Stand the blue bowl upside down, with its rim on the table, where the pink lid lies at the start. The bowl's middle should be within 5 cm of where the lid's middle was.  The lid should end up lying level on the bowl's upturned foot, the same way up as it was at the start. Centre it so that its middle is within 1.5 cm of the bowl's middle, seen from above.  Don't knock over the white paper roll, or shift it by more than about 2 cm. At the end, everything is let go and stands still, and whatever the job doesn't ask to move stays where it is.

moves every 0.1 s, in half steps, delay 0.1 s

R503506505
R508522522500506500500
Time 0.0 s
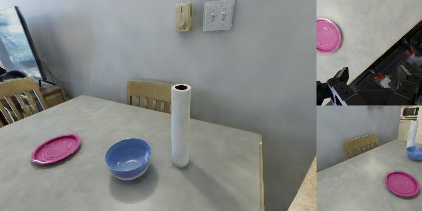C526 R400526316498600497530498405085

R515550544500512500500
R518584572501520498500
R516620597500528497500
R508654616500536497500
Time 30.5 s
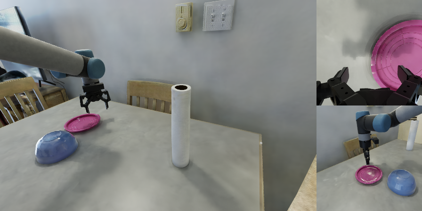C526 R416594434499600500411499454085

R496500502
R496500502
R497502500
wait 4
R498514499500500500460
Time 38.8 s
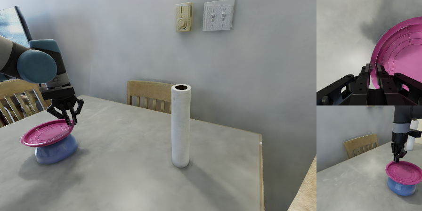C526 R410581384500600501412500453011

R498516499499502502515
R498498499499502502536
R498484499499500502536
R498472499499500502533
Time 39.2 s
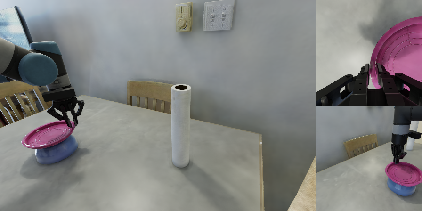C526 R410582384500600500411500454026

R500462500500500500521
R500456500500500500512
R500454500500500500539
R500452500500500500539
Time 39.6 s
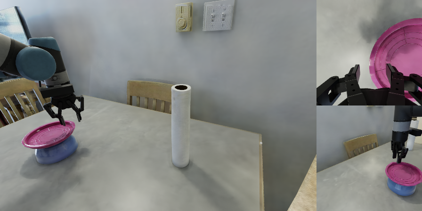C526 R409578384500600500411500454047

R502450501500500500539
R502448501500500500539
R502448501500500500529
R502448501500500500513
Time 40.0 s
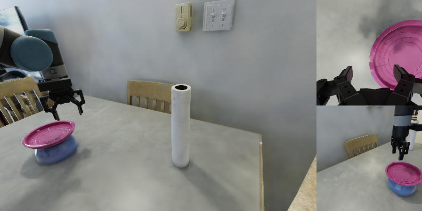C526 R409572384500600500411500454085

R502448501
R502448501
R500458500
R500470500
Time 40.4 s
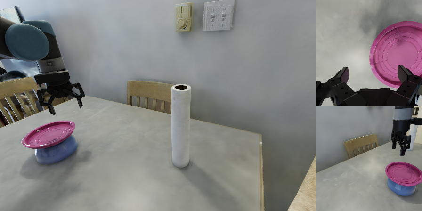C526 R409566384500600500411500454085

R500482500
R502490501
R502494501
R502496501
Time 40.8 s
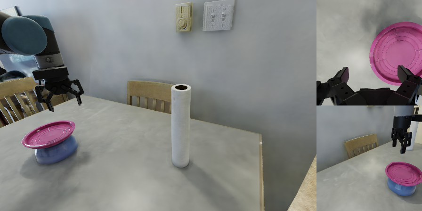C526 R409564384500600500411500454085

hold
hold
hold
hold
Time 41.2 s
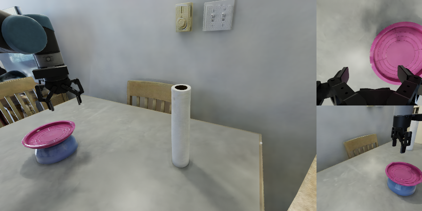C526 R410564384500600500411500454085

hold
hold
hold
hold
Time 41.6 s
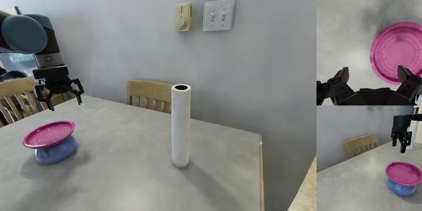C526 R410564384500600500411500454085

hold
hold
hold
hold
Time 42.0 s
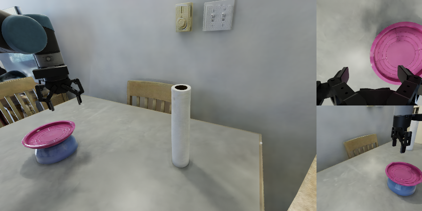C526 R410564384500600500411500454085

hold
hold
hold
hold
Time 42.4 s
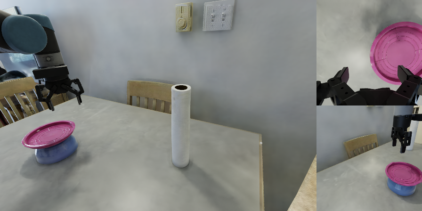C526 R410564384500600500411500454085

done
